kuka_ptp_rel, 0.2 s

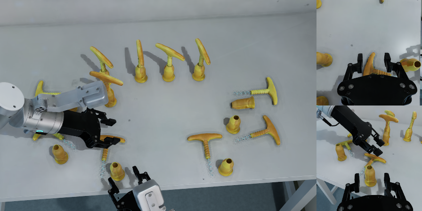R joints 7 16 -48 -100 20 14 -22, 465 59 59, 86 46 -22, 47 -88 0, 47. L joints -58 25 51 -50 -14 15 -68, 577 96 60, 17 -72 -67, -97 -23 0, 40. Camera 149 1 870, 52 -1 -85, -1 -100 1

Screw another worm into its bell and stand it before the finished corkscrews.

R: PTP_REL {A1 1.62, A2 -1.95, A3 -0.28, A4 4.78, A5 -0.29, A6 -2.12, A7 0.93}
R: GRIP(48.3)
L: GRIP(38.5)
